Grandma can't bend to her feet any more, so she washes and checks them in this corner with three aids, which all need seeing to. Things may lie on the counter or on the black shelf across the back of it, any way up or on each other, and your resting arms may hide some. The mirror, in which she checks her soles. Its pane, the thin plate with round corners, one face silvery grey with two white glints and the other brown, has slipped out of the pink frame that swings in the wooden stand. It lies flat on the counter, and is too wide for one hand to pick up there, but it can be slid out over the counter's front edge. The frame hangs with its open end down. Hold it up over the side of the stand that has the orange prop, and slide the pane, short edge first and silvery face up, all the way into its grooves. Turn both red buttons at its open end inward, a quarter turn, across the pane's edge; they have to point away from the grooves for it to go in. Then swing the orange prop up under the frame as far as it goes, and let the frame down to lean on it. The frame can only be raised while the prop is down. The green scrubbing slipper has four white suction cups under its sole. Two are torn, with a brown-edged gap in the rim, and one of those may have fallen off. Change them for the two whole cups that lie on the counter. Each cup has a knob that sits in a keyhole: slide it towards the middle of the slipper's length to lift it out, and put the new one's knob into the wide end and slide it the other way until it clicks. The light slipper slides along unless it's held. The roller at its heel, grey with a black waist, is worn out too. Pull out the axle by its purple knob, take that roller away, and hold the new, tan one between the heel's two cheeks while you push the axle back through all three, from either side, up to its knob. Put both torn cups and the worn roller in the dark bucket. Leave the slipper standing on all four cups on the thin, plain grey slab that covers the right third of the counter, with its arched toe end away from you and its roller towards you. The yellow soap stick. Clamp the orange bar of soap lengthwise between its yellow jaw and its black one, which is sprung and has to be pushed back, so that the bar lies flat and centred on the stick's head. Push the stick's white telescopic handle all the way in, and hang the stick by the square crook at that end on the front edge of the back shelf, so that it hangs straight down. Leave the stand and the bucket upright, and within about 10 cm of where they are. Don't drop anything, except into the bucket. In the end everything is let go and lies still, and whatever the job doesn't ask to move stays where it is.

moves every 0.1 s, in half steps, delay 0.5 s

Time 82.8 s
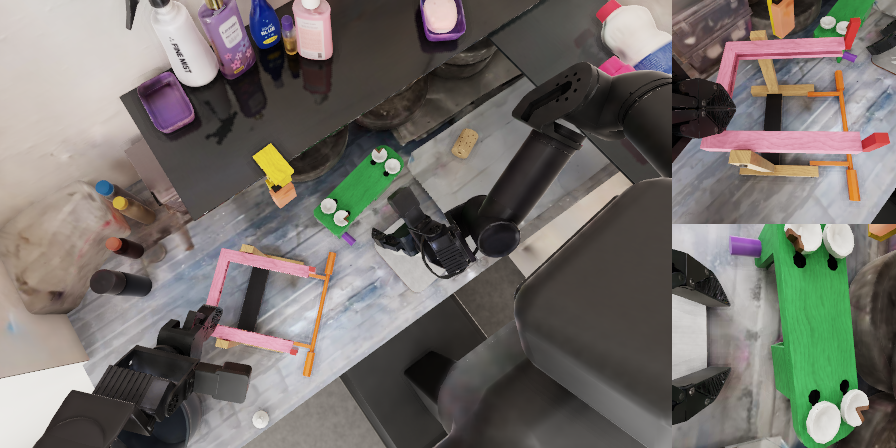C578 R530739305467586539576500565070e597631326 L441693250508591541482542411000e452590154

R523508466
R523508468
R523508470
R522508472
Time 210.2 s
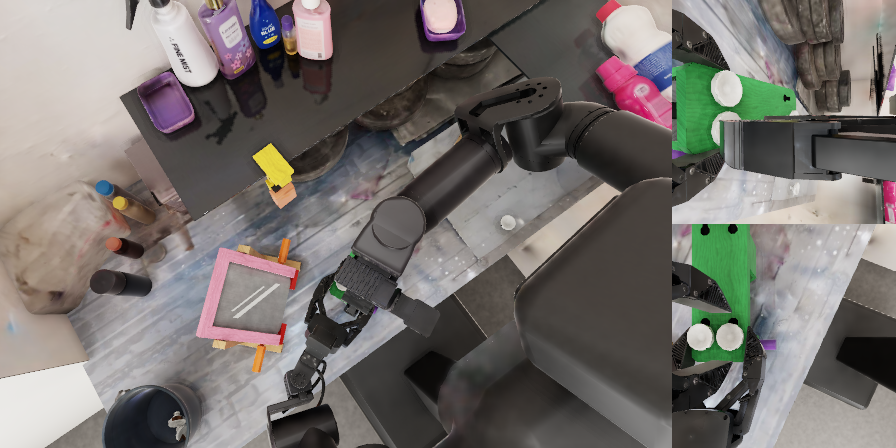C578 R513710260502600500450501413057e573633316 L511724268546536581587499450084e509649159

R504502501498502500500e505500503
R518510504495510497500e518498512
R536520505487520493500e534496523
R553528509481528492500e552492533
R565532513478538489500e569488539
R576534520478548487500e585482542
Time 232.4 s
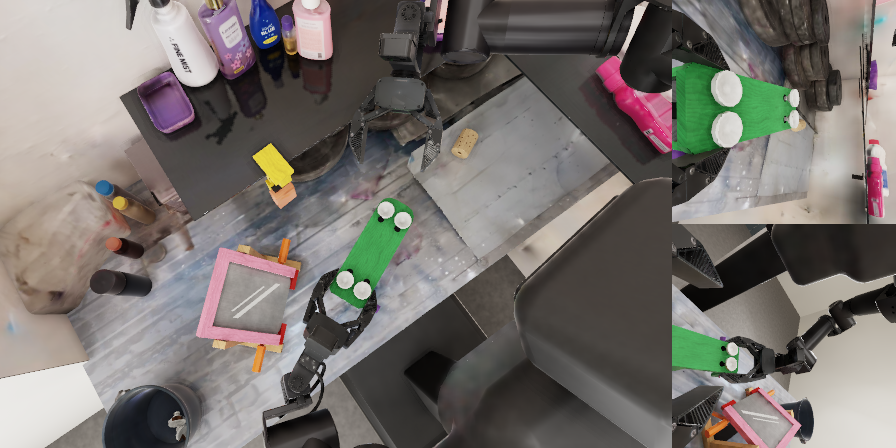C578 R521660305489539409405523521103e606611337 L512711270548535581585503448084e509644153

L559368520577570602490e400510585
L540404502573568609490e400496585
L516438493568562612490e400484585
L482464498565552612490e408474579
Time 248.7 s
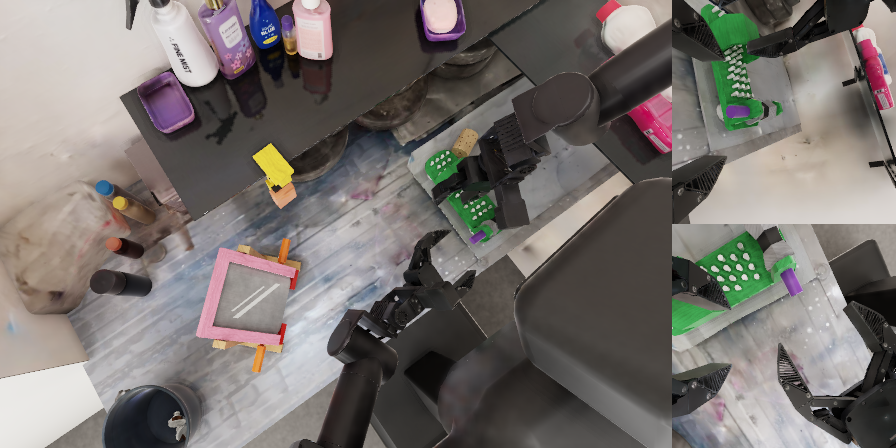C578 R561712312480597490403479492063e629585337 L573718288573530561556526421102e497658182

R520498500494544489500e496502501
R537500498495540483500e496502501
R547500491496538481500e496502501
R556500485496532479500e496502501
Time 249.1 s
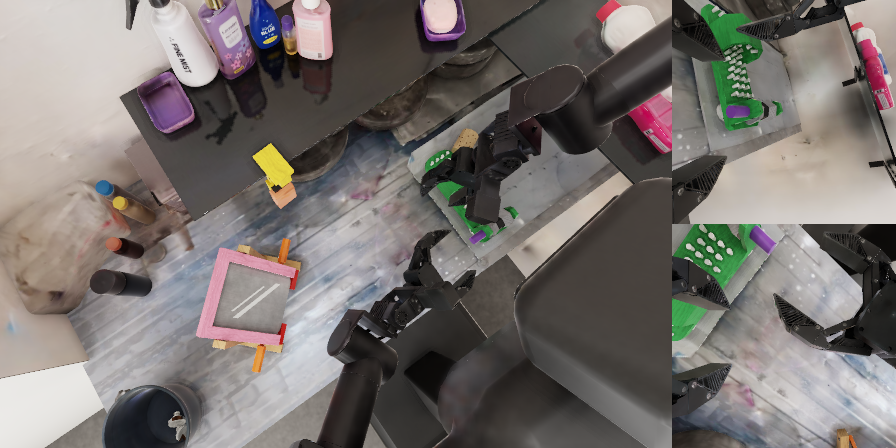C578 R554709314475596491407479531063e628586338 L573718288573530561556526421102e497658182

R566498479497528477500e496500501
R568494475497524475500e494500501
R569490474497518475500e494502501
R565486473497512477500e496502501
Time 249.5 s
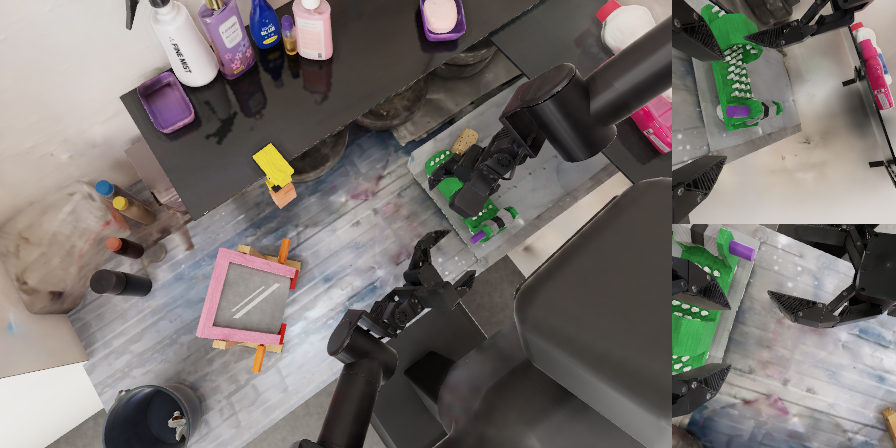C578 R560709314483598494421490560063e628586338 L573718288573530561556526421102e497658182

R561486474498510479500e496502501
R554486478498508481500e496502501
R543486480497504485500e498502502
R531488486498502489500e498502502
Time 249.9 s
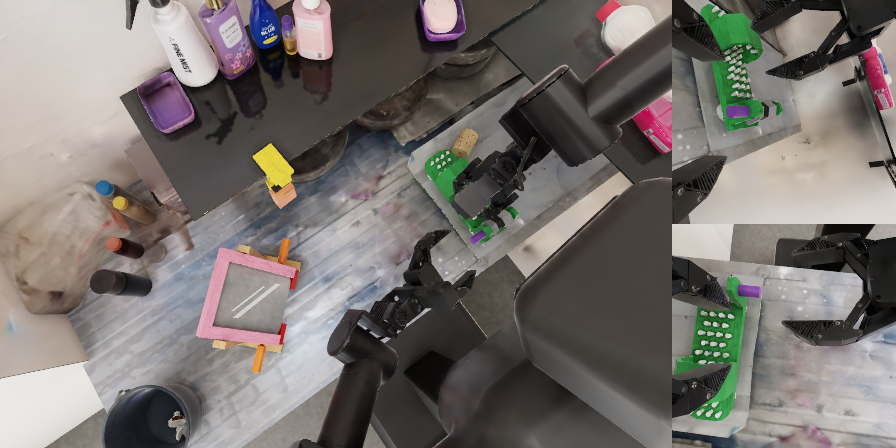C578 R575708310499600494434504575063e627586338 L573718288573530561556526421102e497658182

R518492492499502494500e498502502
R507498497e496502501
hold
hold
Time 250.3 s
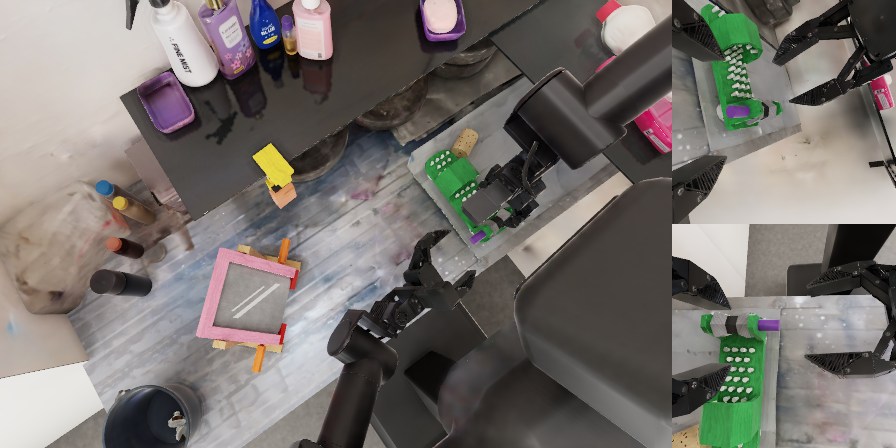C578 R587706305513599491441515580063e627586338 L573718288573530561556526421102e497658182

hold
hold
R502524500e491514502
R511578498500502500500e481546504
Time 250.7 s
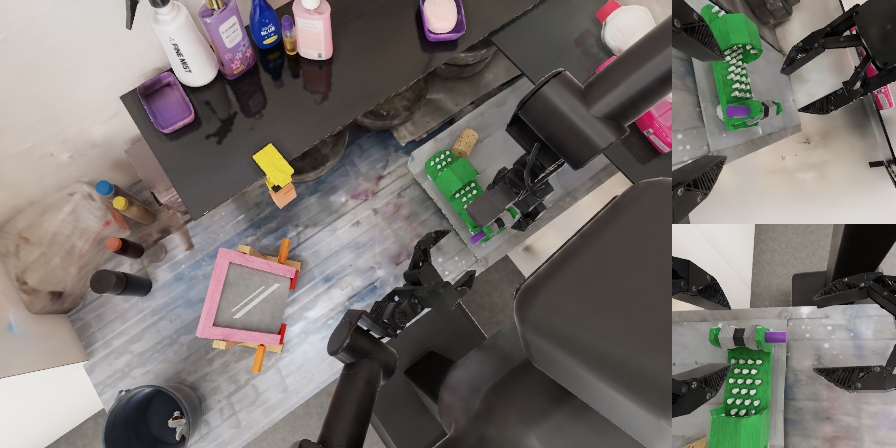C578 R590704303517598490443518580063e626586338 L573718288573530561556526421102e497658182

R527620487500504498500e475572503
R541606478497504495500e480566498
R529552479e490534498
R512514492
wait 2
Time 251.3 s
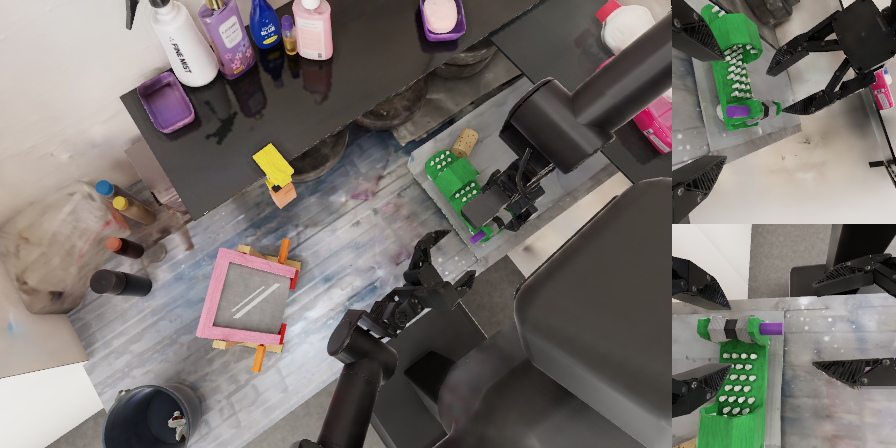C578 R590714304515599492443515581063e624590339 L573718288573530561556526421102e497658182

hold
hold
R500500498500500500460
R500500500500500500460
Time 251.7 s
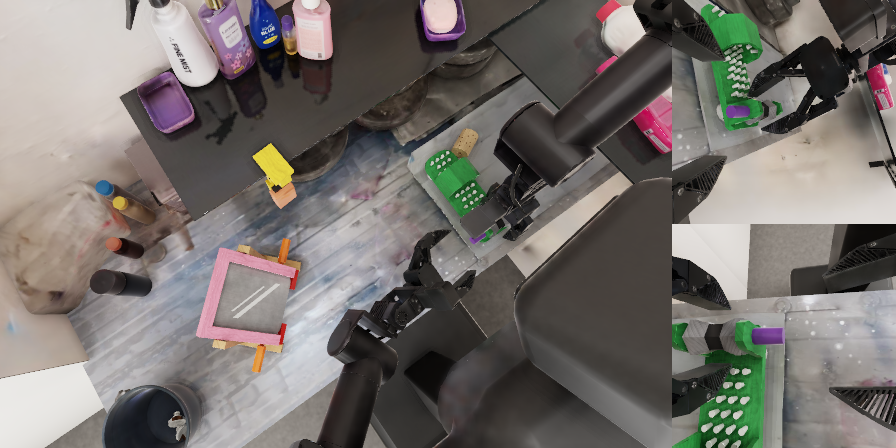C578 R594724302517598490445518581063e622597339 L573718288573530561556526421102e497658182

R500500500500500500460
R500500500500500500464
R500500500500500500466
R500500500500500500466
R500498500500500500466
hold
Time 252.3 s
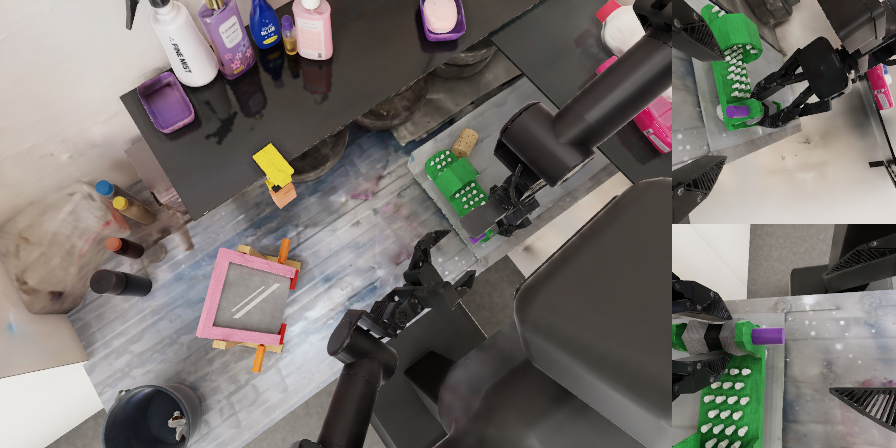C578 R594724302517598490445518581035e622597339 L573718288573530561556526421102e497658182

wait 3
L516508513e513506517
L548522535e538516545
L560520543e546518553
L539504531e528510534
L511498515
L499500504
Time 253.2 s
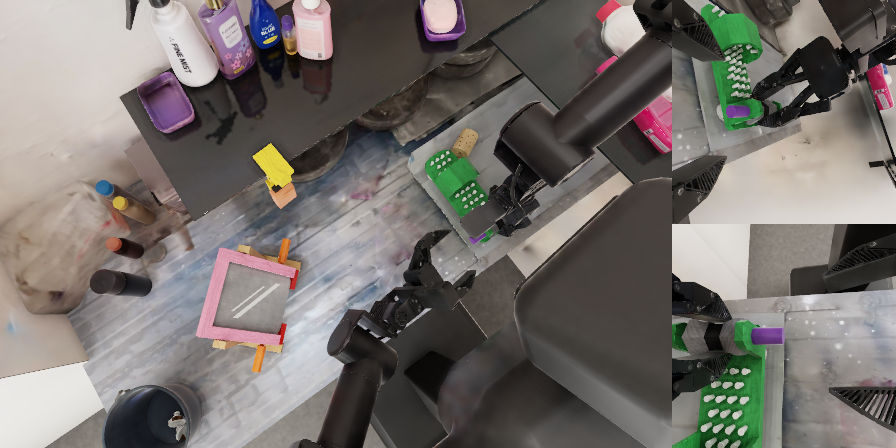C578 R594724302517598490444517581034e622597339 L574719288573531561555526421102e498658183

hold
hold
hold
hold
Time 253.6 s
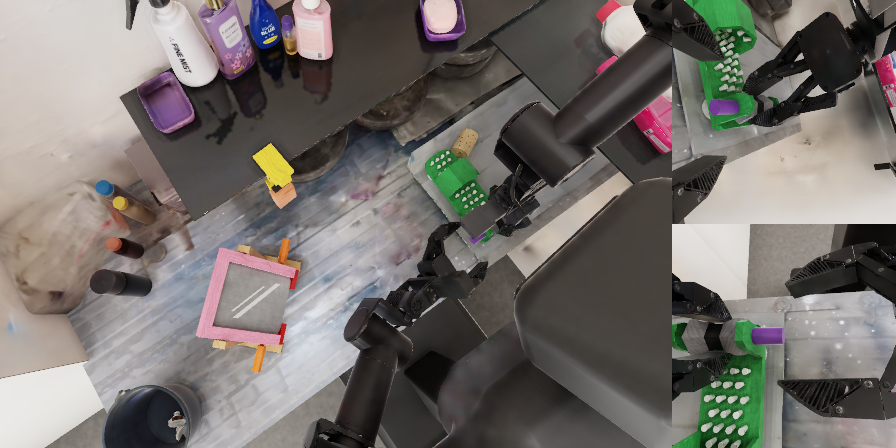C578 R594724302517598490445517581034e622597339 L582722293573530561555526421102e503660188

L502498502500500498460
L502498502500500498460
L500500502500500500460
L500500502500500500460
L500500502500500500460
L500498502500500500460
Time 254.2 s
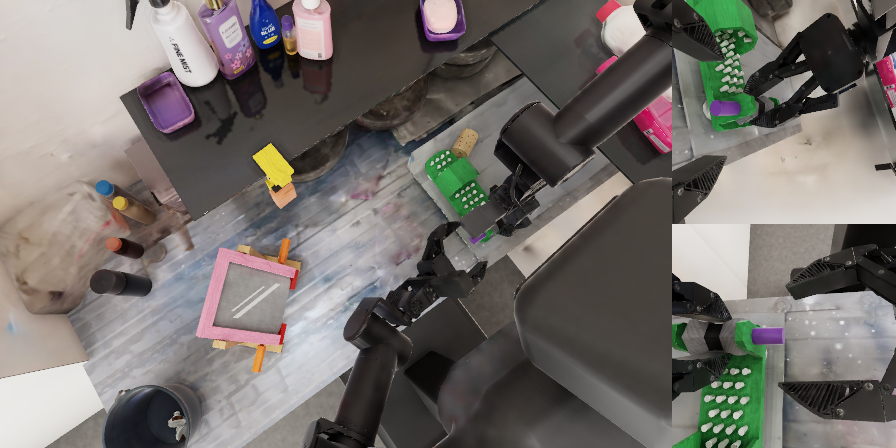C578 R594724302517598490445518581034e622597339 L582722294573530561555526421100e503660189

L502498500500500500460
L502498500500500500470
L500500500500500500482
L500500500500500500483
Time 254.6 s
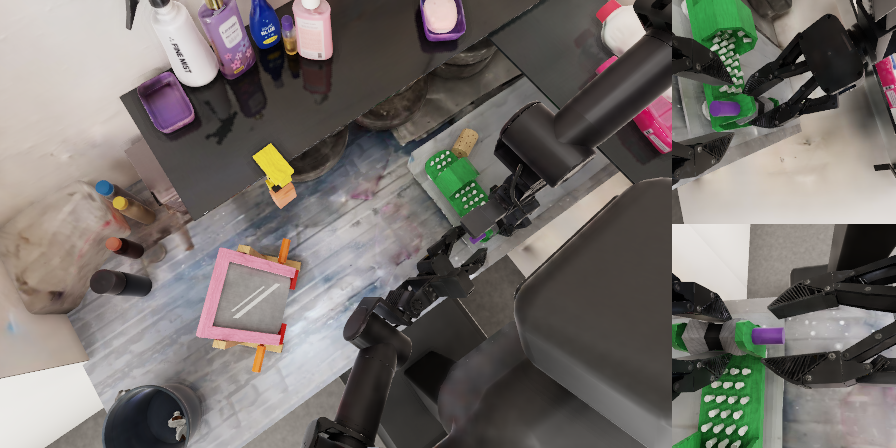C578 R594724302517598490445518581034e622597339 L582722294573530561556526421050e503660189

L500498500500500500483
L495502495
L488504491
L479502485
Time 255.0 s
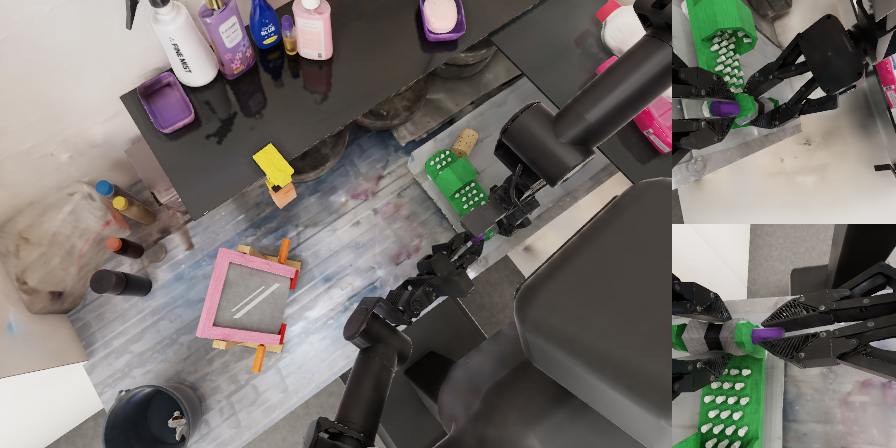C578 R594724302517598490445518581034e622597339 L582722294573530561556526421017e503660189

L475500483
L471500482
L471500482
L473500482
L477500485
L479500485
L480500488
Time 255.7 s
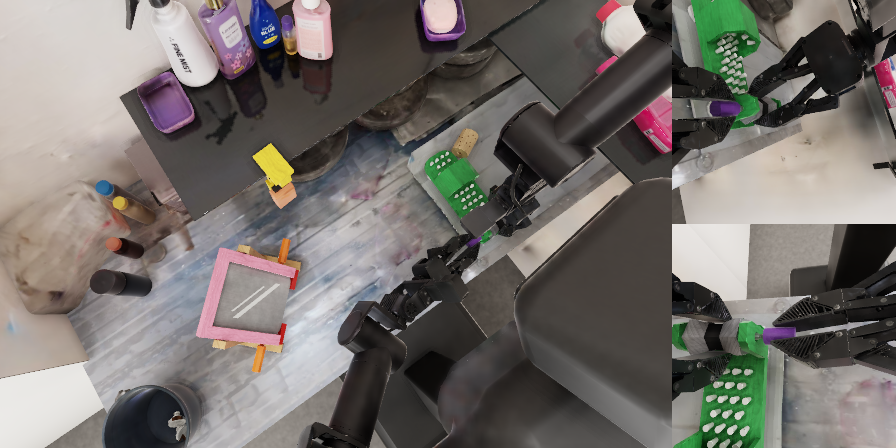C578 R594724301517598490444518581034e622597339 L578722291573530561555526421017e501660187

L480500488
L482500488
L484500490
L486500491
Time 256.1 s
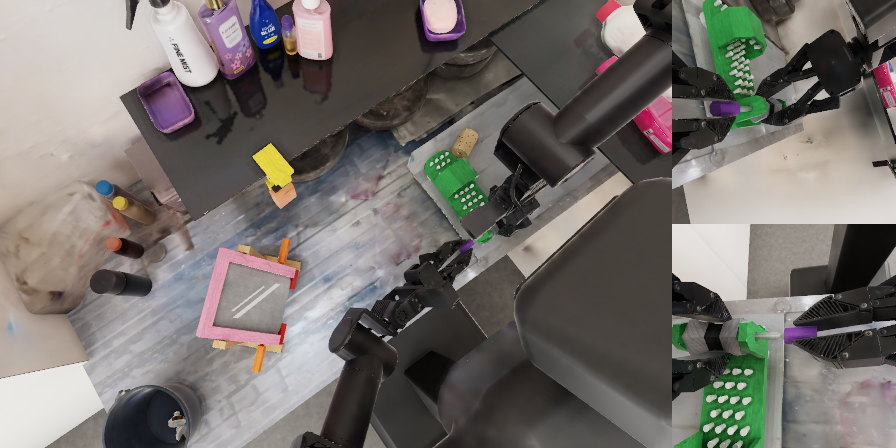C578 R594724301517598490444518581034e622597339 L574722288573530561556526421017e498659184

L488500491
L489500494
L489500494
L489500494
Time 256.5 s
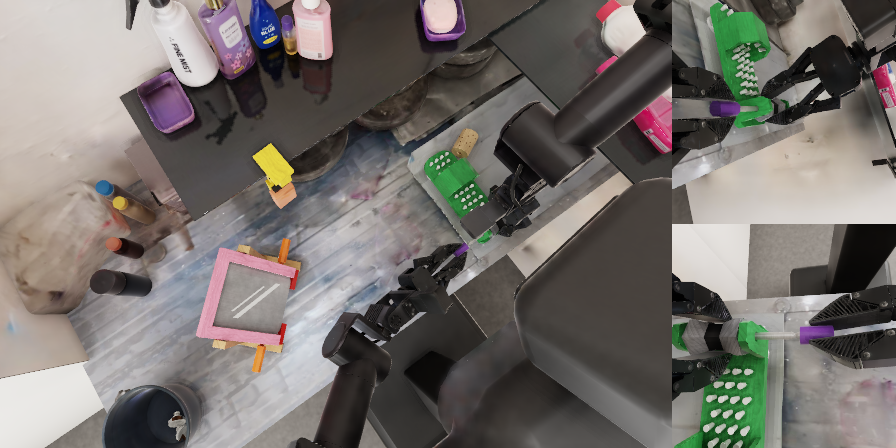C578 R594724302517598490444518581034e622597339 L571722286573530561556526421018e496658182

L489500494
L491500494
L491500494
L491500494
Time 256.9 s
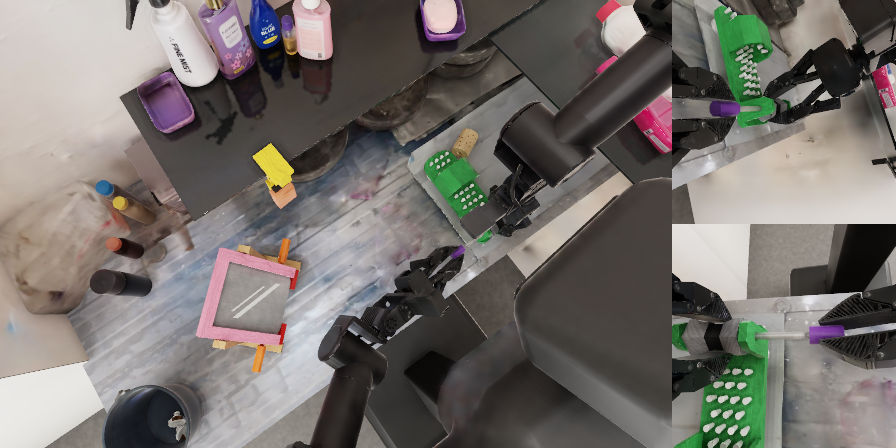C578 R594724302517598490445518581034e622597339 L569722285573530561556526421018e495657181

L493500494
L493500494
L493500496
L493500496
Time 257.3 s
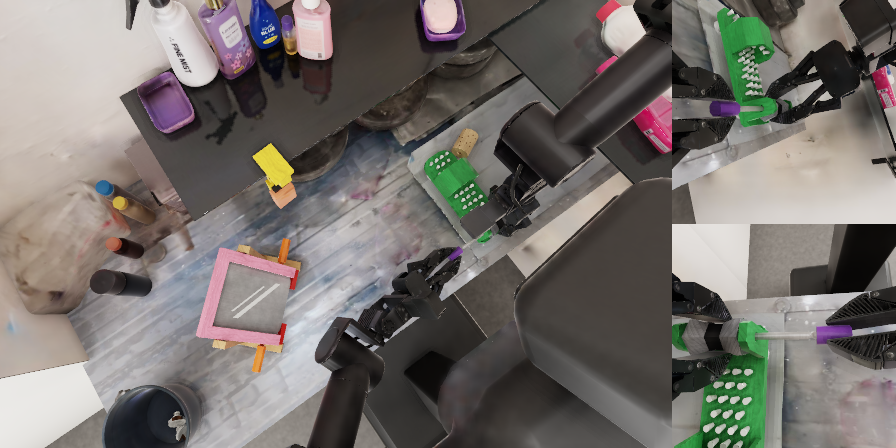C578 R594724302517598490445518581034e622597339 L568722284573530561556526421018e494657180

L495500497
L493500494
L493500494
L493500494
